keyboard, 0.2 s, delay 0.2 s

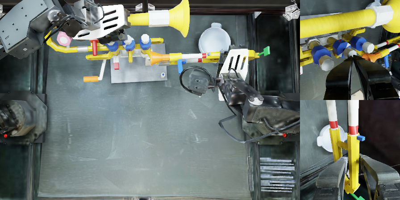R 217 599 173, -5 70 71, -3 -71 70, 18. L -59 558 211, 51 85 12, 86 -51 3, 0. Camera 857, 2 100 8, 100 -2 0

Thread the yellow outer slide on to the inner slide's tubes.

R> a11 x18 L> r2
